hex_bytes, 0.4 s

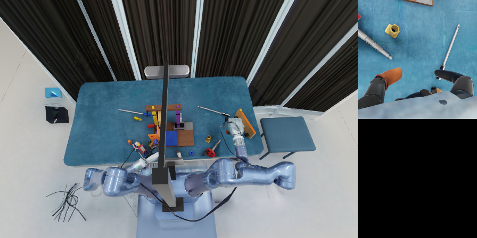R 289 1063 520, -30 88 36, -5 -39 92, 49, tips 1 96 120, -9 137 137, -13 79 74, -29 85 66, -47 88 59. L -150 1091 434, -5 5 100, 99 -13 6, 15, tips -3 104 108, 14 121 132, 23 76 91, 36 82 76, 55 87 71. Camera 1265, -1 88 48, 100 1 0

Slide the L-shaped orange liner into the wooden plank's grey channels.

8008008008008008007388008008008008008008008008008008008008008008007D085B8727EA88C93BFFF800800800800800800800800800800800800800800800
